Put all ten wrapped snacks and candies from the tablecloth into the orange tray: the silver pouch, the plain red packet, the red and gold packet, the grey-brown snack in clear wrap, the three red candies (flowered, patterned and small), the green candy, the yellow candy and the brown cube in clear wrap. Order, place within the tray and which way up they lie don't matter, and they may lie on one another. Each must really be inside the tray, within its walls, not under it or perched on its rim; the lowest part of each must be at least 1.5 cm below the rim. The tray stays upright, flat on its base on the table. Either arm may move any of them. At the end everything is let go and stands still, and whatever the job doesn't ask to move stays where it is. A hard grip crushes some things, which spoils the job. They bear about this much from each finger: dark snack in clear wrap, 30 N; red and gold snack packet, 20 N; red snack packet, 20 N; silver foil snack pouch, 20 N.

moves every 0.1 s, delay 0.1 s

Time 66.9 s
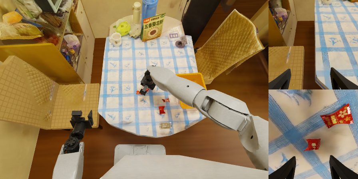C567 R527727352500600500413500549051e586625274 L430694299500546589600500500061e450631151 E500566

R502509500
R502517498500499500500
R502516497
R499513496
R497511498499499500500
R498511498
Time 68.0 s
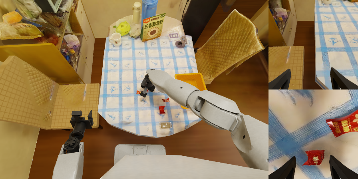C567 R528737352500600500412500548051e579626274 L430694299500546589600500500061e450631151 E500566

R498503499
R498503499
R499503499500500500471
R499501499500500500471
R499500499500500500483
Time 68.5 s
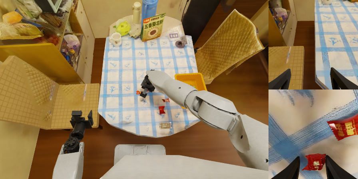C567 R528739352500600500412500548033e577626274 L430694299500546589600500500061e450631151 E500566

R499500499499500500494
R499500499499499500494
R499500498500500500494
R500500499500500500504
hold
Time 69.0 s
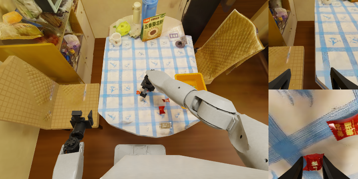C567 R527739352500600500412500548028e576626274 L430694299500546589600500500061e450631151 E500566

hold
hold
R502489499500500500506
R503478499
R510468499
R521465502500503500500
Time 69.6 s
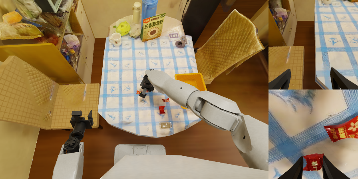C567 R526733350500600499411500546028e583625273 L430694299500546589600500500061e450631151 E500566

R531470502501505500500
R535476501501506500500
R538483498500506499500
R538487495500506499500
R537489495500505500500
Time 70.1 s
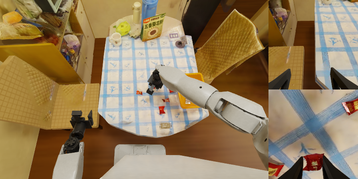C567 R540722350500600500415500553028e599623271 L430694299500546589600500500061e450631151 E500566

R538489496500505500500
R539489498500506500500
R539489498500506500500
R539490497500506500500
R539491497500506499500
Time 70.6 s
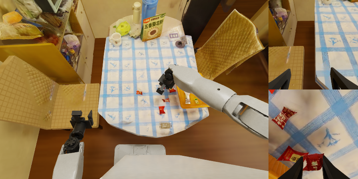C567 R557718348500600500420500560028e613621265 L430694299500546589600500500061e450631151 E500566

R539493496500506499500
R538493497500506500500
R538495496500506500500
R539496497500506500500e519495486
R539497496500506500500e518496486
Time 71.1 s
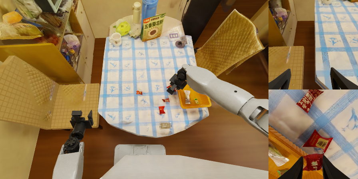C567 R575715346500600500426500568028e624617260 L430694299500546589600500500061e450631151 E500566

R538498495500505500500
R537498495500505500500
R537498496500505500500
R537498496500506500500
R539497498500506500500
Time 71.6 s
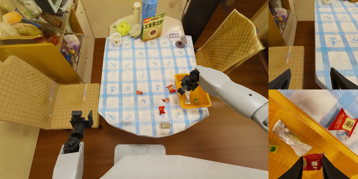C567 R592715344500600500433500574028e632615254 L430694299500546589600500500061e450631151 E500566

R539498498500506500500
R540500496500506499500
R538506496500505499500
R536512496500505500500
R529521497499506500500
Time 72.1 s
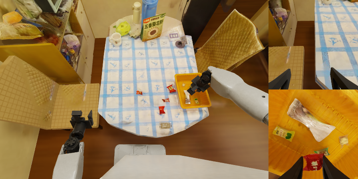C567 R610717343501600501440500580028e638612250 L430694299500546589600500500061e450631151 E500566

R521525497499506500500
R511517499500504500500
R498517500
R495517502500501501500
R499518502500502500500
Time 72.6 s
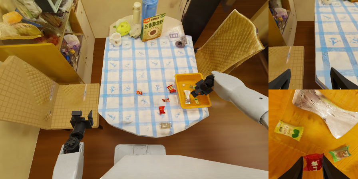C567 R618727341500600500446500584028e635615250 L430694299500546589600500500061e450631151 E500566

R499513502
R499510502
R499508502
R499506502
R498505503
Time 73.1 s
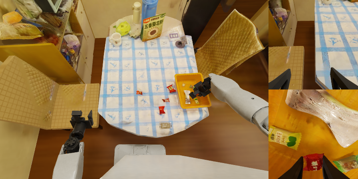C567 R619734341500600500447500585028e631618252 L430694299500546589600500500061e450631151 E500566

R498505503
R498505503
R498503503
R498501503500501500514
R499499503500501500511
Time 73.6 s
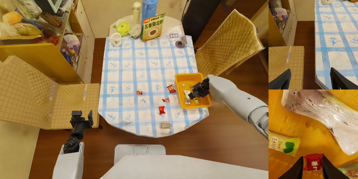C567 R618737341500600500447500585030e628619253 L430694299500546589600500500061e450631151 E500566

R499498503500500500506
R499498503
R499497503
R498498502
R499498502
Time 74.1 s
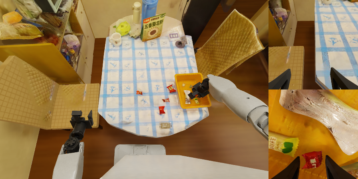C567 R618737341500600500447500585038e628619253 L430694299500546589600500500061e450631151 E500566

R499498502
R499498501
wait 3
R501487500
R501474500
R496459499501504500500
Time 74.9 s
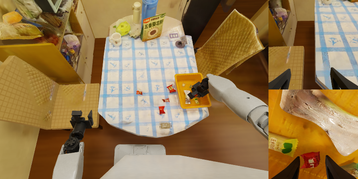C567 R616735341500600499446501584038e629618253 L430694299500546589600500500061e450631151 E500566

R499450499501508500500
R490458496501509500500
R482471493500509500500
R472485488499510500511
R462493485499509501511
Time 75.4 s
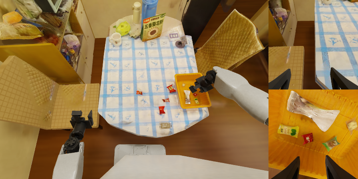C567 R613715342501600501459500591040e639613248 L430694299500546589600500500061e450631151 E500566

R461498487500509501506
R461500488500509501500
R461500489500509501500
R461499490499509501500
R460500489499509501500
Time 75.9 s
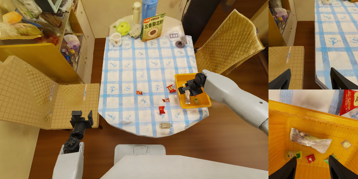C567 R596715336502600501474500597048e636617245 L430694299500546589600500500061e450631151 E500566

R460500490500510502500e484515494
R460499489500510502500e483515494
R461501487499509501500
R461503487499508500500
R461505489500509500500
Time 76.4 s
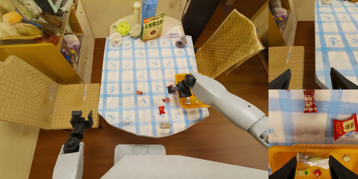C567 R577715332501600501494499600048e628624244 L430694299500546589600500500061e450631151 E500566

R474504492500505501500
R479508493500504501500
R483511495500505500500
R485513494499506500500
R487509496499504501500
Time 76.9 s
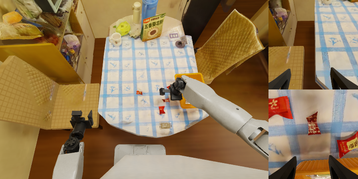C567 R567718329501600500502500600048e622628243 L430694299500546589600500500061e450631151 E500566

R492509497500503501500
R498509499500504500500
R499510498500504500500
R497509498499503500500e489507494
R495508497499503500500e488507494
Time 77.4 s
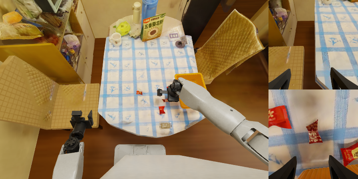C567 R564723329501600501507499600048e618631242 L430694299500546589600500500061e450631151 E500566

R495509497
R496509496500502501500
R498507497
R499504496
hold
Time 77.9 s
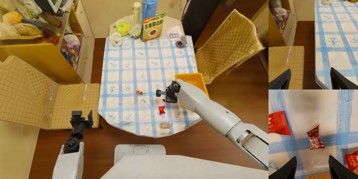C567 R563727328501600501510499600048e615633241 L430694299500546589600500500061e450631151 E500566

hold
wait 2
R496502502499495500500
R493504504499489500500
R491503507500485500500
R490502507500485500500
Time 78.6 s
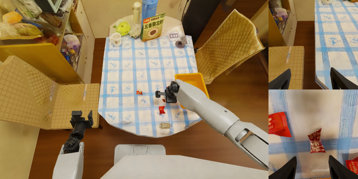C567 R562728328500600500501500600048e614633242 L430694299500546589600500500061e450631151 E500566

R494508505500491499500
R499513503
R500512501
R499511498
R499510498
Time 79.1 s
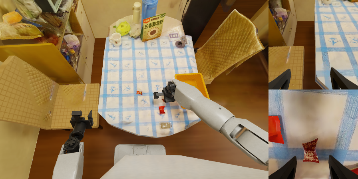C567 R560733331500600500491500600048e610633246 L430694299500546589600500500061e450631151 E500566

R499509498
R499508498
R499505498
R499504498
R499504499
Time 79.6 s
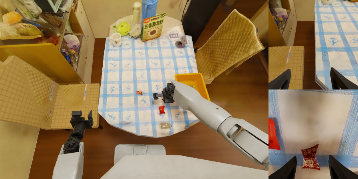C567 R560736331500600500491500600048e608634246 L430694299500546589600500500061e450631151 E500566

R500506499
R499505499
R499503499500500500472
R499501499500500500472
R499501499500499500485
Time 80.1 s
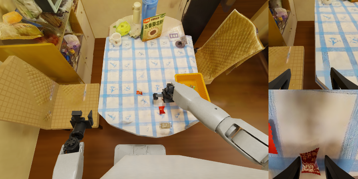C567 R560738331500600500491500600027e607635246 L430694299500546589600500500061e450631151 E500566

R500501498500499500494
R500500498500500500494
R500500498500500500494
R500489499500500500506
R500478500
R501462501
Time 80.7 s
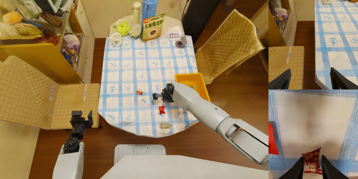C567 R558737330500600500491500600027e608634246 L430694299500546589600500500061e450631151 E500566

R507453503
R516454505
R524458507
R532470505
R537480503
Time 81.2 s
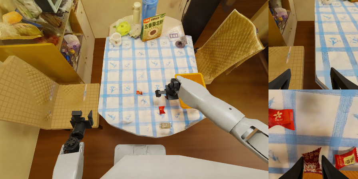C567 R562719330500600500490500599027e619629244 L430694299500546589600500500061e450631151 E500566

R538489501
R539495500
R538497499
R538498499
R539497501
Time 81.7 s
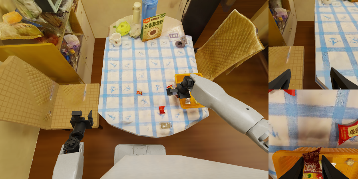C567 R579715330500600500490500599027e629624241 L430694299500546589600500500061e450631151 E500566

R540497501
R540498500
R540498500500500499500
R540499500
R539498501
